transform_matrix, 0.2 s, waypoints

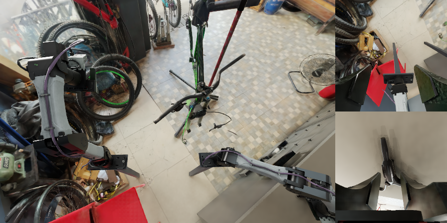R -221 -843 926, -6 -38 -92, -7 93 -37, 40. L 277 350 1324, 46 -2 -89, -3 -100 1, 87. Camera -138 -6 1908, 45 -3 -89, -3 -100 1
right matrix: -0.996 -0.067 -0.060 -0.221 -0.039 0.925 -0.378 -0.843 0.081 -0.374 -0.924 0.926; gripper: 0.040
left matrix: 0.890 -0.031 0.455 0.277 -0.023 -0.999 -0.023 0.350 0.456 0.010 -0.890 1.324; gripper: 0.087

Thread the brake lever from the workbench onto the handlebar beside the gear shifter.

right matrix: -0.995 -0.070 -0.068 -0.224 -0.037 0.919 -0.393 -0.851 0.090 -0.389 -0.917 0.920; gripper: 0.039
left matrix: 0.890 -0.031 0.455 0.277 -0.023 -0.999 -0.023 0.350 0.455 0.010 -0.890 1.324
